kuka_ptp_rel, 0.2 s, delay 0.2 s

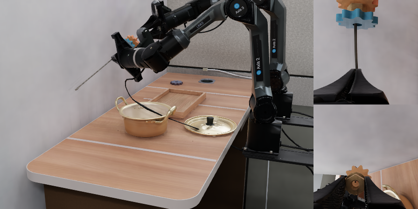R joints -12 98 -75 78 57 -24, 440 -25 272, 57 76 -32, 3 -40 -92, 28. L joints 15 100 -56 69 -54 17, 466 128 216, 84 -52 -15, -34 -28 -90, 3. Camera -157 1268 484, 37 -87 -31, -92 -39 0

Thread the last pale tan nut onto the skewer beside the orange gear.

R: PTP_REL {A1 -0.08, A2 0.21, A3 -0.30, A4 -0.12, A5 0.12, A6 0.15}
R: GRIP(0.0)
L: GRIP(0.0)
